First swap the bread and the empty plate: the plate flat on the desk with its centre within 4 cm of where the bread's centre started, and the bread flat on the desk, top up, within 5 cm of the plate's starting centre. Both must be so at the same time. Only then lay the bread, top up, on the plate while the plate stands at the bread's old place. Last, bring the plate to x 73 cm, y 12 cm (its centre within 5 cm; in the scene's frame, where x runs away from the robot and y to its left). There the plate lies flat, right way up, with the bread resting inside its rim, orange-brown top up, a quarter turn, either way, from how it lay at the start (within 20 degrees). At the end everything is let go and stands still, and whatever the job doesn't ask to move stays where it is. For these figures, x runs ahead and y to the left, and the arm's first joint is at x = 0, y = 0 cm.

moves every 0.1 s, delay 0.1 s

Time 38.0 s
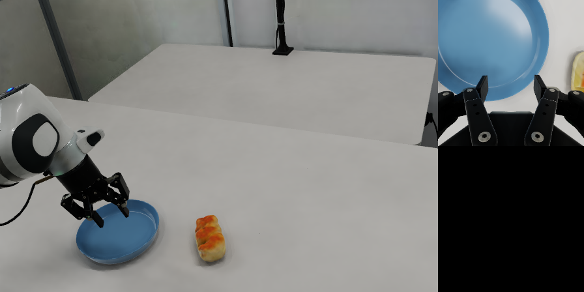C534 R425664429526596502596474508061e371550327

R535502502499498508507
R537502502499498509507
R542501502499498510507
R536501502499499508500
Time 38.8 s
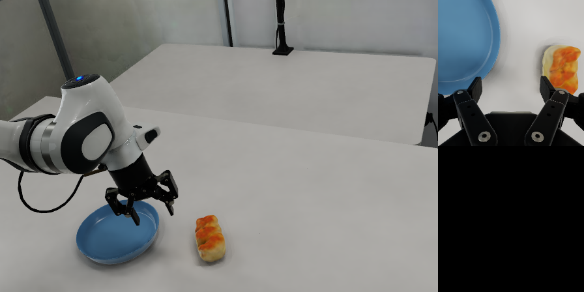C534 R447665426516599503598484508075e377550334

R536501500497498509508
R533500501497498509507
R533499501498498509507
R530499501498498508500
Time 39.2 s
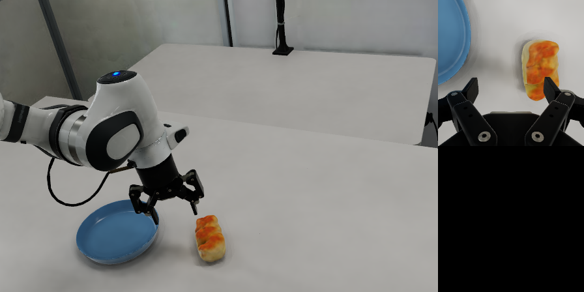C534 R459665425510599502599489508083e381551340

R524500502498498507500
R518500503498498507500
R514499504499498507500
R511499504499498506500
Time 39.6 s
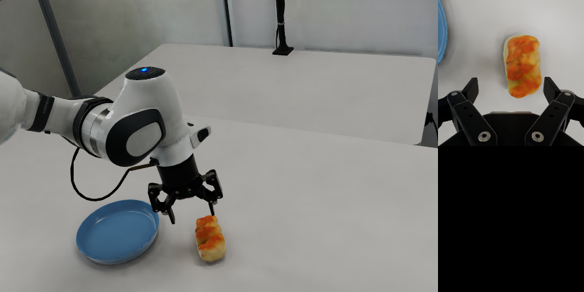C534 R467665424507600501599493508083e384552346

R509498503499498506500
R507498503499498506500
R507498503500498506500
R507498503500498505500
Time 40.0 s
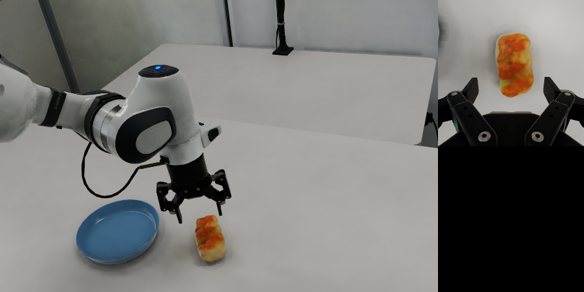C534 R470665423505600500600495508083e385553348

R505498503500498505500
R502498504500498505500
R499498505500498505500
R497498505500498505500
